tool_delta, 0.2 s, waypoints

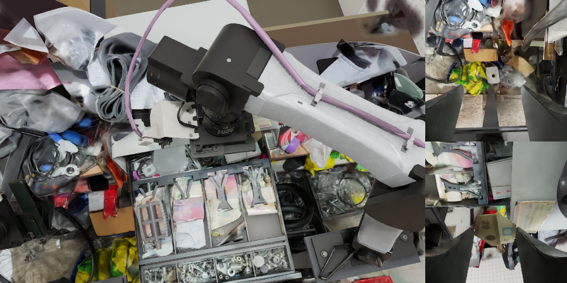R 24 549 230, -7 99 7, -13 -8 99, 50. L -346 571 107, -10 67 73, 98 -5 17, 68. Camera 1916, -3 93 37, 100 4 0

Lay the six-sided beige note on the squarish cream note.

R485537513503499495490 L500500500500500500501
